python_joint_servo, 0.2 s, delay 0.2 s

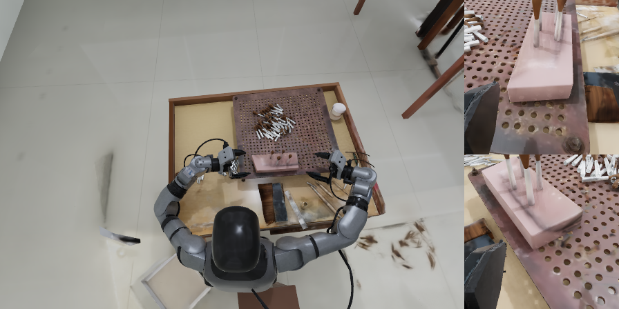R joints -50 -82 35 44 66 2 88, 316 -271 122, 44 81 -38, 87 -49 -2, 79. L joints -68 51 -32 -6 -61 41 -38, 316 -22 125, 18 -94 -28, -98 -19 3, 79. Camera -31 12 951, 42 2 -91, 1 -100 -1
right.servo_j([-0.871, -1.433, 0.605, 0.772, 1.156, 0.043, 1.532])
right.gripper.move(0.079)
left.servo_j([-1.180, 0.896, -0.562, -0.097, -1.072, 0.723, -0.655])
left.gripper.move(0.079)

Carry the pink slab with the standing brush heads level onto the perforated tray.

right.servo_j([-0.878, -1.446, 0.592, 0.774, 1.167, 0.043, 1.531])
right.gripper.move(0.080)
left.servo_j([-1.193, 0.899, -0.555, -0.095, -1.075, 0.715, -0.665])
left.gripper.move(0.080)
